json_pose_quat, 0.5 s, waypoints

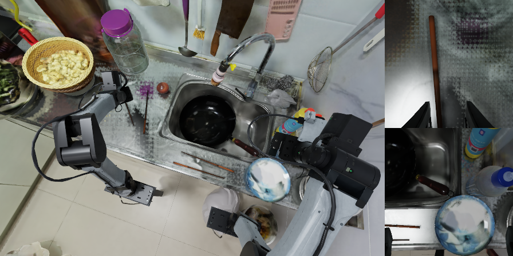R 273 -276 298, 45 -1 -89, 1 -100 1, 98. L 391 424 63, 47 33 -82, 60 -80 2, 31. Camera 48 -38 819, 35 11 -93, 30 -95 0
{"right": {"position": [0.273, -0.276, 0.298], "rotation": [0.005, 0.973, 0.005, 0.231], "gripper": 0.098}, "left": {"position": [0.391, 0.424, 0.063], "rotation": [0.087, -0.904, -0.304, -0.288], "gripper": 0.031}}

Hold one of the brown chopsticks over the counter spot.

{"left": {"position": [0.377, 0.426, 0.062], "rotation": [0.092, -0.889, -0.340, -0.293], "gripper": 0.030}}
